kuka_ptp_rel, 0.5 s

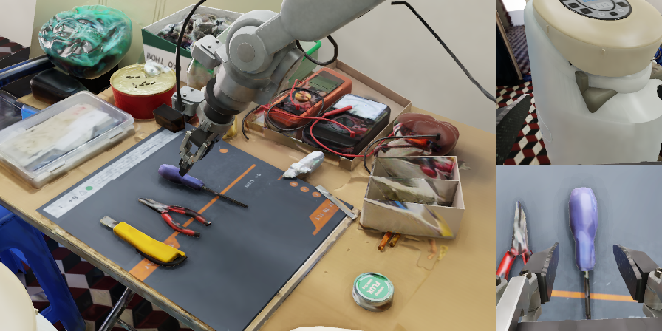R joints -146 -47 70 69 130 -22 13, 656 -362 61, 42 -1 -91, 0 -100 1, 51. L joints 101 -65 -28 -127 -19 8 -8, 419 221 179, 95 -12 -29, -13 -99 -2, 100. Camera 153 288 712, 40 -67 -63, -86 -52 0

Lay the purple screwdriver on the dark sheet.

R: PTP_REL {A1 13.08, A2 10.50, A3 -2.15, A4 16.86, A5 -0.68, A6 -3.01, A7 7.63}
R: GRIP(100.4)
